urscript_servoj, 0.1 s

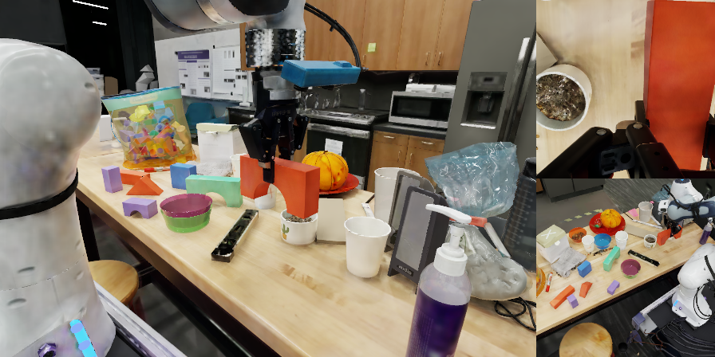R joints 12 -40 -39 -160 -29 124 -85, 309 -149 187, 1 -2 -100, -99 15 -1, 35. Camera -92 -425 345, 76 56 -32, 59 -81 -1
servoj([0.2095, -0.6954, -0.6889, -2.7881, -0.5120, 2.1709, -1.4792])
rq_move(152)

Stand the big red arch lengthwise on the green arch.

servoj([0.3033, -0.6581, -0.6622, -2.7877, -0.4618, 2.1952, -1.4628])
rq_move(255)
